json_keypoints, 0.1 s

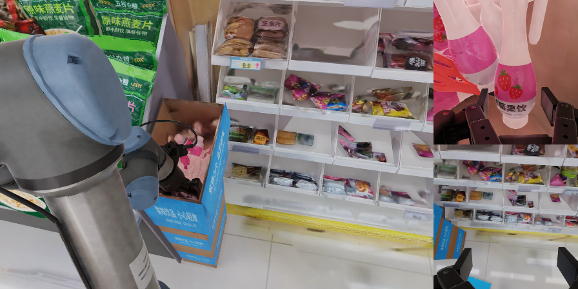R 369 -332 576, 49 2 -87, 2 -100 -1, 88. L 403 180 32, -7 -36 -93, 3 -93 36, 58. Camera 69 3 900, 52 12 -84, 13 -99 -6
{"right": {"points": [310.0, -335.1, 680.6, 367.4, -278.5, 576.8, 370.0, -386.0, 575.3]}, "left": {"points": [411.6, 222.9, 143.5, 404.1, 143.7, 45.7, 401.6, 216.1, 18.0]}}

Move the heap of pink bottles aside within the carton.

{"left": {"points": [411.4, 223.1, 143.6, 403.8, 163.2, 38.3, 402.4, 196.8, 25.5]}}
